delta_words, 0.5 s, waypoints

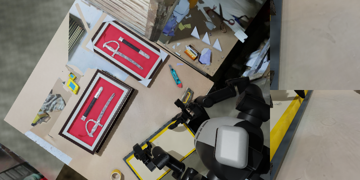R 287 1282 -213, -55 67 -50, 49 74 45, 92. L 69 1314 -381, -16 97 19, 77 0 64, 92. Camera 1343, 2 100 4, 100 -2 0

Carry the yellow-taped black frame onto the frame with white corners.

R left 48 up 17 away 11 tipaway 1 ccw 5 tipleft 4 L right 52 up 59 near 28 tipaway 21 ccw 16 tipleft 9
